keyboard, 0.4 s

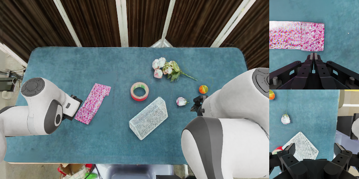R 213 548 81, -2 100 -3, 0 -3 -100, 85. L -307 762 175, 0 100 0, -39 0 -92, 1. Camera 851, 0 94 35, 100 0 0

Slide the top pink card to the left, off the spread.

L> x1
